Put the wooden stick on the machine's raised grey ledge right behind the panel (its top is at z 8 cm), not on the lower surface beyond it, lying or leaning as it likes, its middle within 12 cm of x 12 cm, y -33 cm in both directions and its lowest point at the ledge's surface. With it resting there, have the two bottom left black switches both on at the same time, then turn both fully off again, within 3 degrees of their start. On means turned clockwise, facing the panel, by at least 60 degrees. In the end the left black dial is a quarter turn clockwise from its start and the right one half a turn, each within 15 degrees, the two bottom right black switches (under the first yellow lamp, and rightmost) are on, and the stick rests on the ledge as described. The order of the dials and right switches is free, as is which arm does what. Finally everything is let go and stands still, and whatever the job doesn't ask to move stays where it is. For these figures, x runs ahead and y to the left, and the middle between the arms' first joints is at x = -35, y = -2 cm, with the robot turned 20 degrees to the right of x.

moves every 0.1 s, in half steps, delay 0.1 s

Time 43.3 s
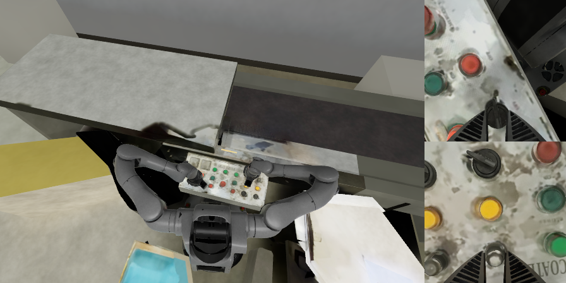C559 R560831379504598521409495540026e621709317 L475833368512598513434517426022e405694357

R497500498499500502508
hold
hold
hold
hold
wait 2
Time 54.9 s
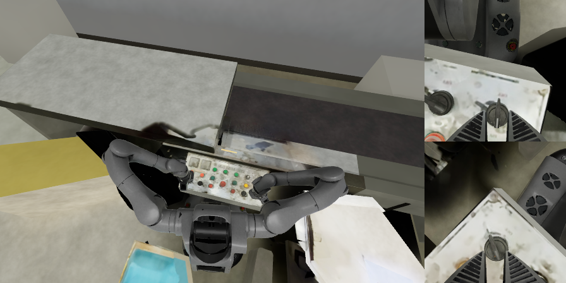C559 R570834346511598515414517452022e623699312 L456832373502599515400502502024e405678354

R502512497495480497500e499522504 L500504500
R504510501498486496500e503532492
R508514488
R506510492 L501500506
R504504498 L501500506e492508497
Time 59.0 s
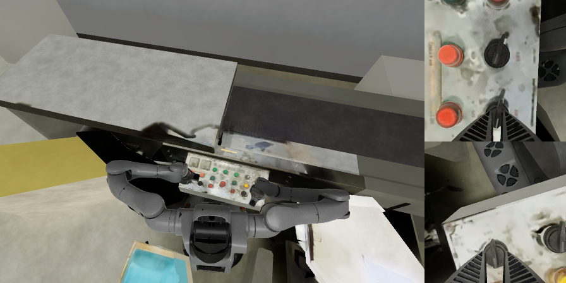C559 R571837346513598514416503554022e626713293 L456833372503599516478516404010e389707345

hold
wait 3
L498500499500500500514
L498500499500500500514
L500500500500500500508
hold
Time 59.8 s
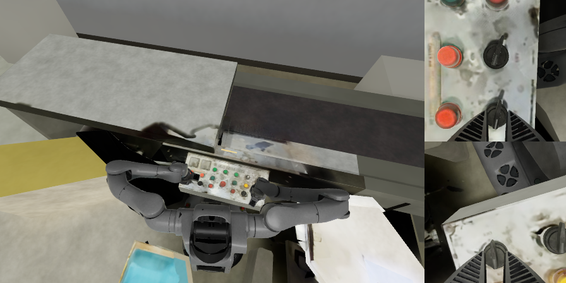C559 R571837346512598514416503553022e626713293 L456833372503599516478516404022e389707345

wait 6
R499486497 L499488497
R499472494 L499474494
R494454516498484499528 L496456495501512503528
R491440535499470497528 L496444499503524507528
R490436554499466494514 L502436511507530504514
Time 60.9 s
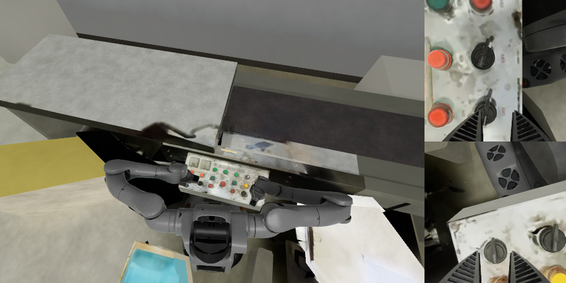C559 R570829346512598513411505545047e626712292 L455828367502599513470513406047e388702344

R489438563499466494500e501434585 L504438515508530503500
R496460545499470494500 L504454519506522502500
R503476531501480496500 L505470521504514501500
R500488514499488497500 L502482516504510501500
R498490511498490499500e495462533 L498486513504508501500
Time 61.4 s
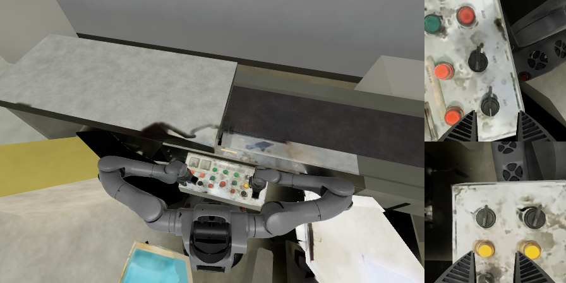C559 R568821355512598515404508527049e625703302 L455820367503599514454514412048e388693343

R498492511498490499500e494458534 L501486510503508502500
R504488519501488496500 L501486510502508501500
R502490511499490497500 L502488508502508501500
R499494504498494499500 L499490512504504501500
R501496503 L499492512
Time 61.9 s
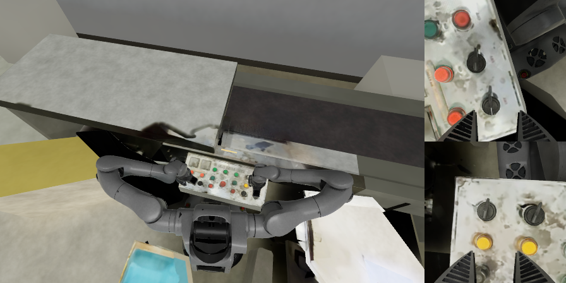C559 R568819357512598514402509520049e624697307 L455819367503599514448514415048e387691342

R499498502 L501492510
L499492512
L499492512
L500496507
L499498504
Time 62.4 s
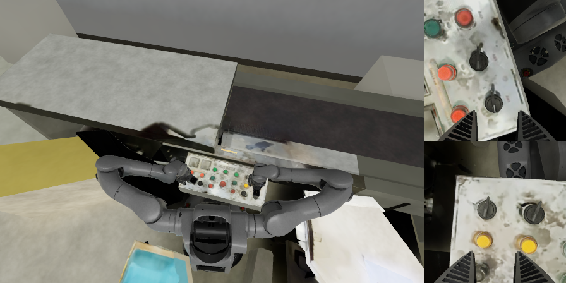C559 R568818358512598514402509519049e624696308 L455818368503599516448515416048e387691342

hold
hold
hold
hold
hold
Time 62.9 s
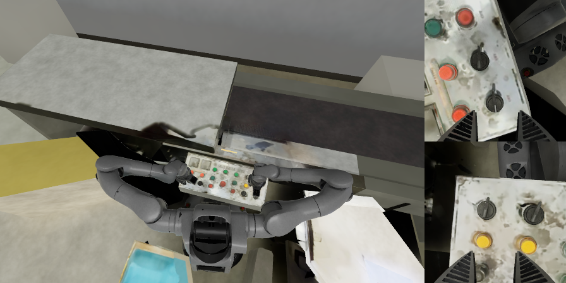C559 R568818358512598514402509519049e624696308 L455818368503599516448515416048e387691342

hold
hold
hold
hold
hold
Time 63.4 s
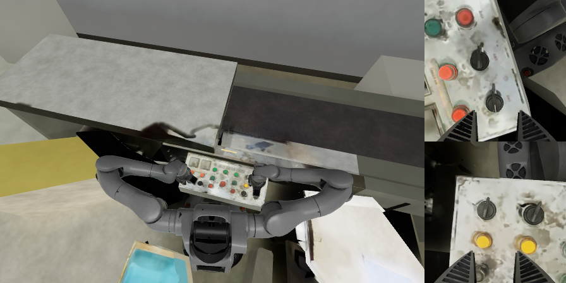C559 R568818358512598514402509519049e624696308 L455818368503599516448515416048e387691342

hold
hold
hold
hold
hold
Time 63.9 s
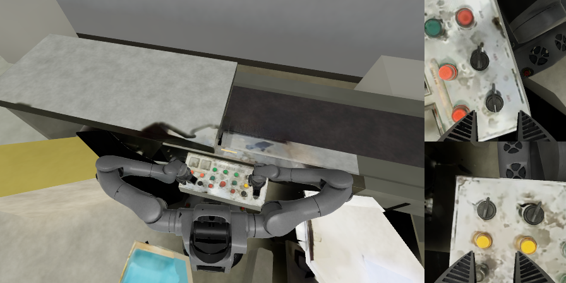C559 R568818358512598514402509519049e624696308 L455818368503599516448515416048e387691342

done
